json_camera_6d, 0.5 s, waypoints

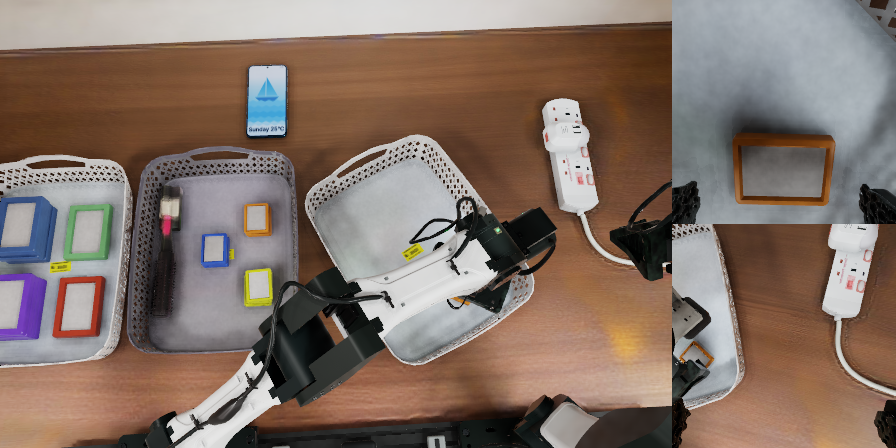R 394 6 685, -25 -19 95, 95 -23 20, 88. L 201 96 895, 7 25 97, 91 38 -16, 74. Camera 905, -1 -36 -93
{"right": {"position": [0.394, 0.006, 0.685], "rotation": [-0.177, -0.957, -0.232, 0.953, -0.225, 0.202], "gripper": 0.088}, "left": {"position": [0.201, 0.096, 0.895], "rotation": [0.405, -0.891, 0.205, 0.912, 0.377, -0.162], "gripper": 0.074}}

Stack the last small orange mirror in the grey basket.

{"right": {"position": [0.394, 0.006, 0.685], "rotation": [-0.179, -0.956, -0.233, 0.953, -0.227, 0.200], "gripper": 0.088}, "left": {"position": [0.204, 0.103, 0.913], "rotation": [0.398, -0.890, 0.224, 0.916, 0.371, -0.153], "gripper": 0.074}}
